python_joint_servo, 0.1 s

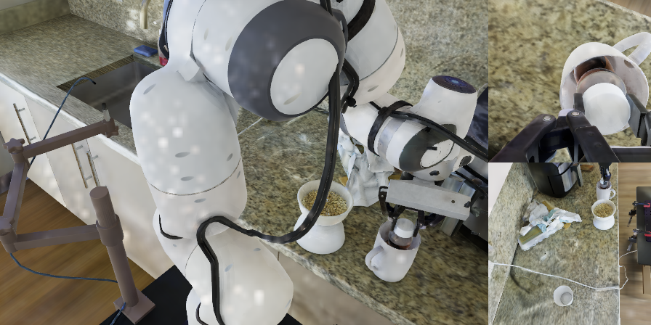R joints -11 -8 -8 -148 -3 140 -38, 414 -144 148, 0 -1 -100, -34 94 0, 41. Camera -265 -279 816, 59 51 -63, 65 -76 0
arm.servo_j([-0.189, -0.147, -0.147, -2.580, -0.049, 2.450, -0.666])
arm.gripper.move(0.041)

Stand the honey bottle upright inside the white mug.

arm.servo_j([-0.182, -0.155, -0.150, -2.586, -0.043, 2.452, -0.667])
arm.gripper.move(0.000)
